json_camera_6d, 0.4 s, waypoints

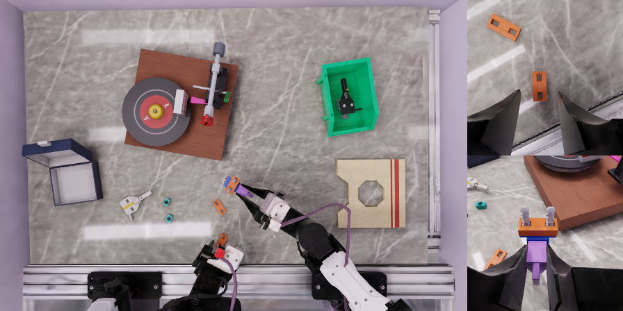R 23 88 758, -86 -50 12, 51 -86 1, 20. L -35 243 806, 32 -62 72, 89 46 0, 44. Camera 856, -1 0 -100
{"right": {"position": [0.023, 0.088, 0.758], "rotation": [-0.102, -0.072, -0.992, 0.508, -0.861, 0.011], "gripper": 0.020}, "left": {"position": [-0.035, 0.243, 0.806], "rotation": [0.333, -0.635, -0.697, 0.887, 0.462, 0.002], "gripper": 0.044}}

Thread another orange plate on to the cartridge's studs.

{"right": {"position": [0.023, 0.088, 0.758], "rotation": [-0.102, -0.072, -0.992, 0.508, -0.861, 0.011], "gripper": 0.000}, "left": {"position": [-0.035, 0.237, 0.812], "rotation": [0.308, -0.634, -0.709, 0.900, 0.437, 0.001], "gripper": 0.044}}
